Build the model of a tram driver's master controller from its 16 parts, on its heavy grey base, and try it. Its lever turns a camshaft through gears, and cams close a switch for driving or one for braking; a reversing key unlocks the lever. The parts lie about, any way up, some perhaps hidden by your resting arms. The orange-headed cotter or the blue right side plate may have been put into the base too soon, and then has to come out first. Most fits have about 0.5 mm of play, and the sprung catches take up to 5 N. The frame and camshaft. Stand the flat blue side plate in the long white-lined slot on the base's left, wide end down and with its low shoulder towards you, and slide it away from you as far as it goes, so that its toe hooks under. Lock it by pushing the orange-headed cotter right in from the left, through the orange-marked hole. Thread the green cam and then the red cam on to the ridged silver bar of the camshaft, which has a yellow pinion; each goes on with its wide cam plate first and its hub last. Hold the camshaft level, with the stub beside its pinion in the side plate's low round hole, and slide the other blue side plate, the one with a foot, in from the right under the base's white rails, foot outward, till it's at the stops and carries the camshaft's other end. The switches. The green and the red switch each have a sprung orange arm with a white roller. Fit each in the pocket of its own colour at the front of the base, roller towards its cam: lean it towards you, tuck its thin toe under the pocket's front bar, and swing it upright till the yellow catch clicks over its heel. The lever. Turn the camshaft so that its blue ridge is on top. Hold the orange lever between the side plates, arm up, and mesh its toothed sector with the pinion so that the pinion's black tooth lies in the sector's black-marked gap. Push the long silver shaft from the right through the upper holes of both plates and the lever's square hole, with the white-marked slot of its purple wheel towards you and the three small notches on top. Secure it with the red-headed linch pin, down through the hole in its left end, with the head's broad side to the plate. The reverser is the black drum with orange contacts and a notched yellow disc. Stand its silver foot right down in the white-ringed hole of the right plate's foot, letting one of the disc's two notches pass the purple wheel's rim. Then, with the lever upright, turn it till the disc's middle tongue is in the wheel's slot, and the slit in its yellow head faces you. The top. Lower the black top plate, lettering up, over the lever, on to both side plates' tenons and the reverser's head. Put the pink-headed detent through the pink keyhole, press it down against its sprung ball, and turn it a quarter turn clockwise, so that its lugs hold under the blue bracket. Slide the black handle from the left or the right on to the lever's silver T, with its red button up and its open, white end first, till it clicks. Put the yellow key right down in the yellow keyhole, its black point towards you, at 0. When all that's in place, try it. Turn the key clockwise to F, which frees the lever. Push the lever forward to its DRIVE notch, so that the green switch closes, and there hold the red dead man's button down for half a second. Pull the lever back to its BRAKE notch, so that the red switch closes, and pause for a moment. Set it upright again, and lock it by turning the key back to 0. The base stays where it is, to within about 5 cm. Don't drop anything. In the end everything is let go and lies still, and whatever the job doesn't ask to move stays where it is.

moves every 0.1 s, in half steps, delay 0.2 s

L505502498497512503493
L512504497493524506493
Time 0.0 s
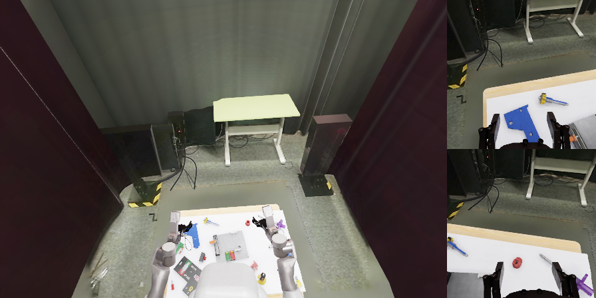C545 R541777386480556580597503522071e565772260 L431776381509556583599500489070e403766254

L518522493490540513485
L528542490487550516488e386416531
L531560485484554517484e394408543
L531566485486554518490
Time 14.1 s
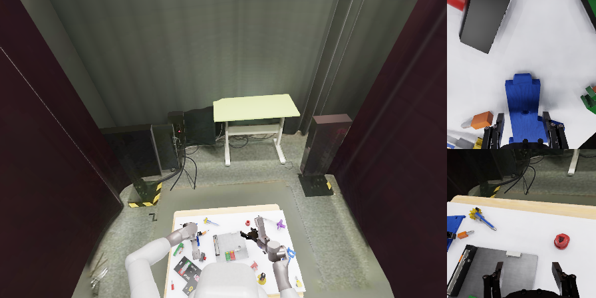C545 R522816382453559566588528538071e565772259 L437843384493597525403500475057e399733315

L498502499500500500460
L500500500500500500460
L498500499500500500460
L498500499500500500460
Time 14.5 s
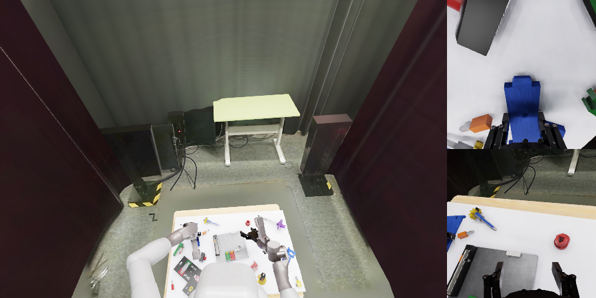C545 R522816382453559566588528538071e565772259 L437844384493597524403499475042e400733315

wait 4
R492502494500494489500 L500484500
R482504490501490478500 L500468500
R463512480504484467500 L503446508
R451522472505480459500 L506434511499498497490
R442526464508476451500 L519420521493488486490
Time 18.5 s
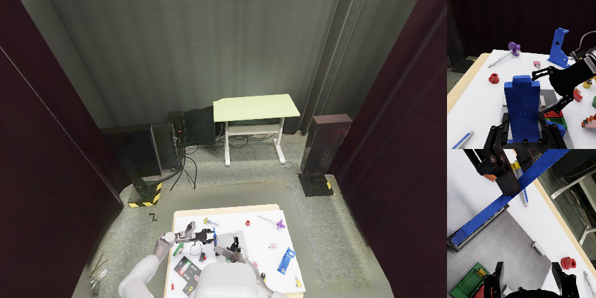C545 R498826368480565574554445563071e569771265 L473811372596526514517491402042e394747298

L500516500
L503514499
L501508498
L499506497
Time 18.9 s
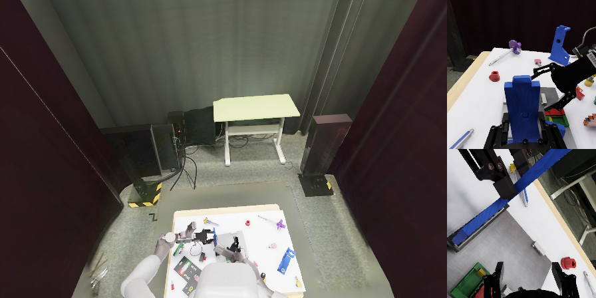C545 R498826368480565574554445563071e569771265 L474813373595526514517492402042e395748298

L499506497
L499506497
L499506497
L499504497
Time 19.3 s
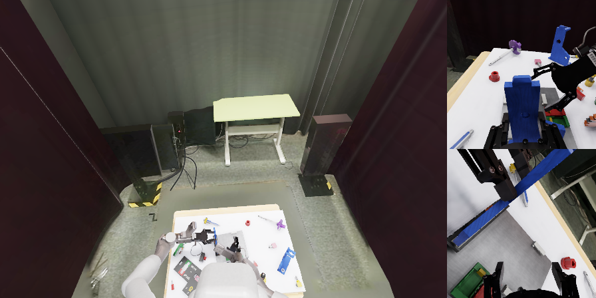C545 R498826368480565574554445563071e569771265 L474814373596526514517492402042e396749299

L499504497
L499502497
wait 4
L499502502504500502490
L498504506507500503490
L499502502508500501490
L500502500508500501490
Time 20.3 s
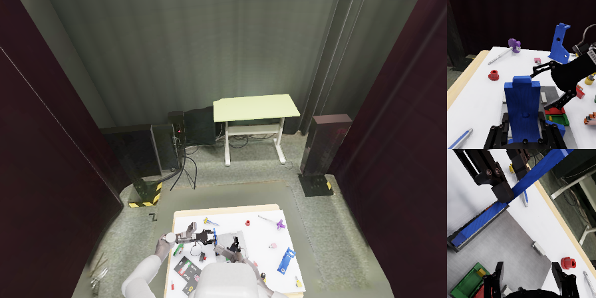C545 R498826368480565574554445563071e569771265 L474814373595527514517493402042e396749298

L501502498510500502490
L502502494510500502490
L502500496
hold
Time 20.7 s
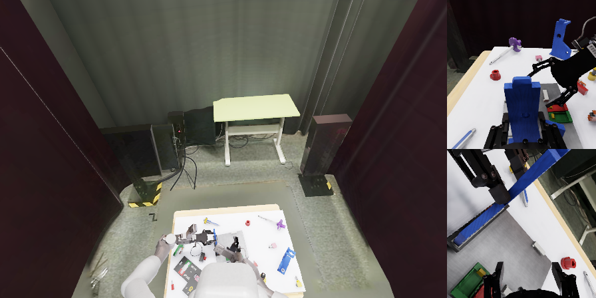C545 R498826368480565574554445563071e569771265 L474815372595528516517499401042e395749298

hold
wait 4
L502508501
L502518501
L502522501
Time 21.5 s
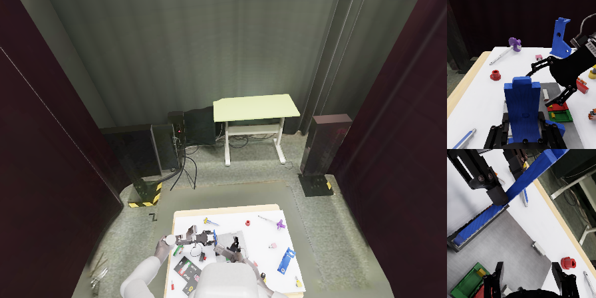C545 R498826368480565574554445563071e569771265 L474816372595527516516500401042e395749297

L500514504
L500506511
L499502513
L497498516
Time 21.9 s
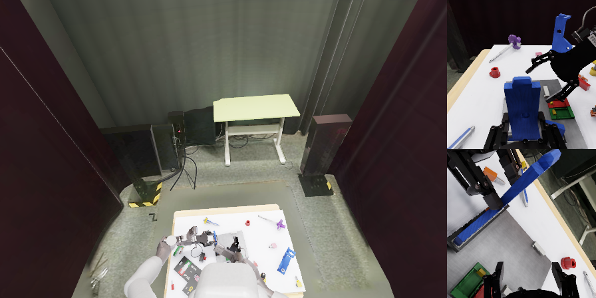C545 R498826368480565574554445563071e569771265 L474819372595528516516500401042e398750299

L495498522
L495498522
L496498514
L499498508
